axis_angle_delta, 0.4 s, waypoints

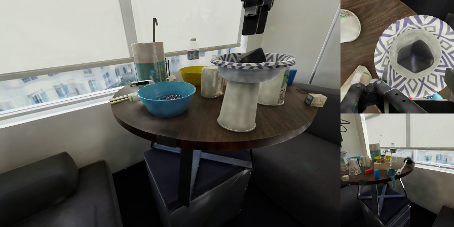R 355 186 197, 0 -1 -100, -30 95 -1, 81. Camera 193 490 196, 75 -47 -47, -56 -82 -7

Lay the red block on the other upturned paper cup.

position: 2.1 -6.0 1.1; rotation: 0.06 -0.03 -1.00 8.4; gripper: 8.0
